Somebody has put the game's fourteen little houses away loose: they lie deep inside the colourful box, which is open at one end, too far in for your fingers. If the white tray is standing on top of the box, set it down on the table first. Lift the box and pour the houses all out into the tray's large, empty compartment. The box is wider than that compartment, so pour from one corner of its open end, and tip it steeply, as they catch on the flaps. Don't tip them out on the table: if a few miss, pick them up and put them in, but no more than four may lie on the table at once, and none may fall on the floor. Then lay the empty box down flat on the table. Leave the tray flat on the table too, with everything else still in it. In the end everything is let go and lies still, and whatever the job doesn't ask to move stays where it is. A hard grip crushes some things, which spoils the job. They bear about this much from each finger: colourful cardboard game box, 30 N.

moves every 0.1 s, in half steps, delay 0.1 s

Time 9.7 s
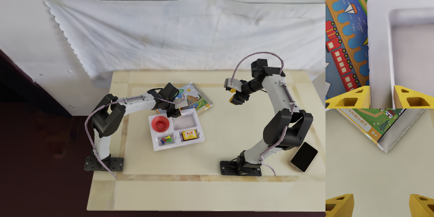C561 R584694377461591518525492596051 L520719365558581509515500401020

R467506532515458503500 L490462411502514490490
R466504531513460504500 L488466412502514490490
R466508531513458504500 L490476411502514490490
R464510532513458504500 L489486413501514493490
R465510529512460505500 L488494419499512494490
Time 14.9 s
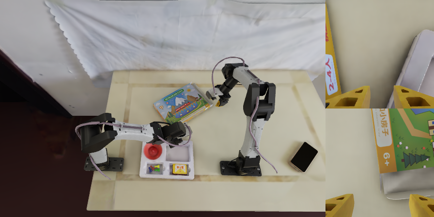C561 R571724385464591478457505590051 L518724333545584531540512409017

R504522498494498492500 L539452554513434486492
R503520496495498491500 L539454554515434486500
R503520496496498493500 L539456554515436486500
R501518497496496493500 L539460554516436483500
R501520497496496493500 L536464553518436482500
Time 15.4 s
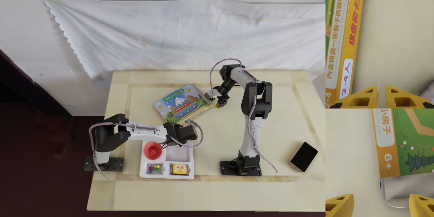C561 R571728384465590474456509589051 L523725340524583551569522431004

R499520498498496492500 L535468552518436482500
R499516498501498493500 L535472552518436482500
R497512499502498495500 L535476552518438482500
R500514496 L534476550519444479500
R500514491497498495500 L533474542518454477500
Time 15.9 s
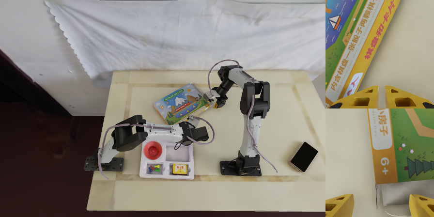C561 R570730385466590474455509589051 L525727346503579561585529457004

R502514490497498495483 L528474537516460478500
R501514488497498495483 L524472535515466481500
R501514488497498495492 L523474536513470482500
R501516488495500494500 L520478535511472483500
R502516486495500494500 L520478535512474485500
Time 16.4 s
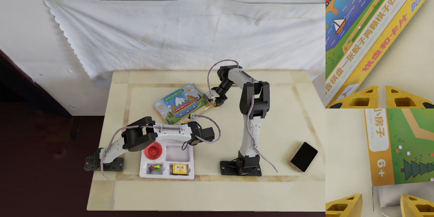C561 R569730385467591474455508589034 L527730349492576564592530475004

R502516486495500494500 L519478533512476485500
R503514487497498495500 L517474529512480485500
R503514487497498495500 L516470528510484484500
R504514487495498496500 L514468527508488485500
R505514484495498494500 L513468525509490487500
